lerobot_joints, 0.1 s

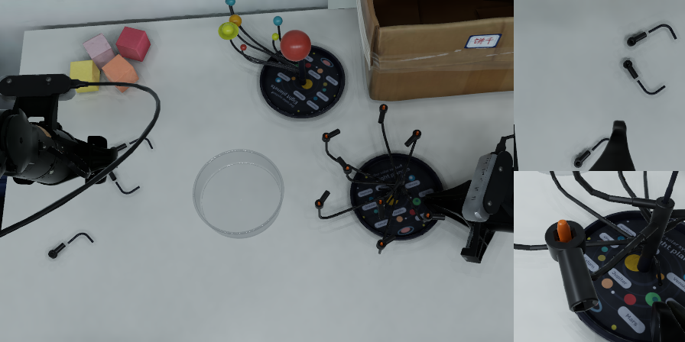R joints -6 130 -48 -84 -58 14, 355 -159 16, 31 79 -52, 93 -36 -1, 0. L joints 0 95 -60 -1 40 0, 367 288 138, 31 -1 -95, -2 -100 0, 59. Camera 20 -23 884, 40 11 -91, 2 -99 -11
{"right_j1.pos": -6.3, "right_j2.pos": 129.9, "right_j3.pos": -48.0, "right_j4.pos": -83.5, "right_j5.pos": -57.6, "right_j6.pos": 13.8, "right_grip.pos": 0, "left_j1.pos": -0.2, "left_j2.pos": 94.7, "left_j3.pos": -59.9, "left_j4.pos": -1.0, "left_j5.pos": 39.7, "left_j6.pos": 0.1, "left_grip.pos": 59}

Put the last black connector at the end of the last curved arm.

{"right_j1.pos": -6.3, "right_j2.pos": 129.4, "right_j3.pos": -47.7, "right_j4.pos": -84.3, "right_j5.pos": -55.9, "right_j6.pos": 14.5, "right_grip.pos": 0, "left_j1.pos": -0.4, "left_j2.pos": 94.1, "left_j3.pos": -60.0, "left_j4.pos": -0.4, "left_j5.pos": 39.5, "left_j6.pos": -0.1, "left_grip.pos": 60}
